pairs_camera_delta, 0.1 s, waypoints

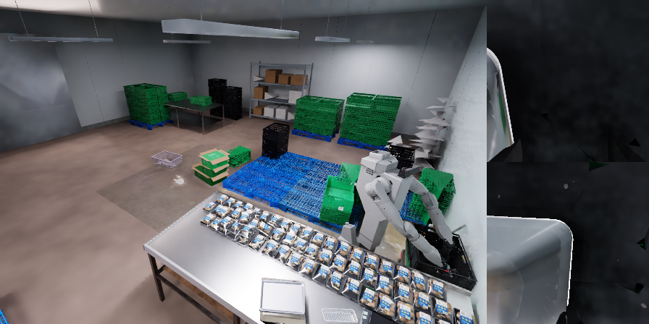R 1826 1046 2079, 50 81 31, -40 53 -75, 0. L 1928 963 2238, -8 94 32, 48 -25 84, 53. Base. Camera 1727, 0 -89 -45

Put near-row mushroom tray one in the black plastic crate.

R: position x=-4 y=+1 z=-6 rotation rx=-0.8 ry=+0.6 rz=+0.4 | L: position x=+5 y=-9 z=+7 rotation rx=+3.8 ry=+0.8 rz=-1.4 grip=+1 | base forward=+0 left=+0 turn_left=+0.0
